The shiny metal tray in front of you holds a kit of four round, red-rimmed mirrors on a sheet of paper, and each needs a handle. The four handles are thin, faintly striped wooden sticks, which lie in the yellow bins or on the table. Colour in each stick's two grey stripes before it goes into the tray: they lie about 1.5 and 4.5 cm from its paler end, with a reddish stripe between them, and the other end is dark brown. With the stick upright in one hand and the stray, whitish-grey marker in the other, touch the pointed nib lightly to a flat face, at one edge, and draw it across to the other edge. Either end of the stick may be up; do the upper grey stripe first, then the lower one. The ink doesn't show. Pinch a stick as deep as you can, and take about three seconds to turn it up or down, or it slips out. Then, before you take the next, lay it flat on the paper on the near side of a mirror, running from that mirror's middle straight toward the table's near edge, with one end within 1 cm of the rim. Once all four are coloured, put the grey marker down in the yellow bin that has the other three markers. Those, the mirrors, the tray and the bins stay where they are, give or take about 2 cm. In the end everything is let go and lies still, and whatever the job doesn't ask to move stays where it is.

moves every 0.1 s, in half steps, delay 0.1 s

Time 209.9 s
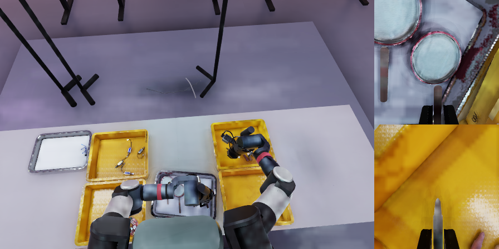C561 R560811374479596518564500577010e584723304 L519807304524597503595476521007e439741295

L506516475502526521494
L502522484501514513494
L503524492499506504494
L498516499e507492507
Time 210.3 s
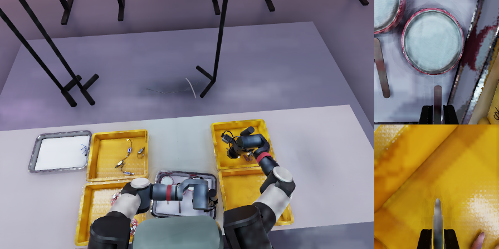C561 R560811374479596518564500577010e584723304 L520811300514599502599485509007e446739296

L498506499e503492510
L499500504
hold
hold
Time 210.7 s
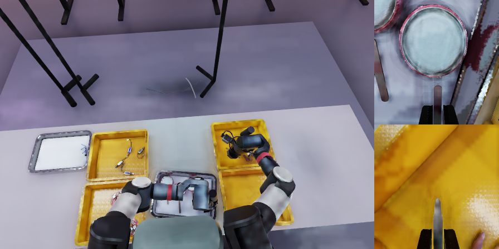C561 R560811374479596518564500577010e583724304 L520812300514599501599486509007e447739297

hold
R500512500 L500510497
R500526500 L499518494
R500532500 L500524493
R498532499 L501524496
R498522499 L501516496
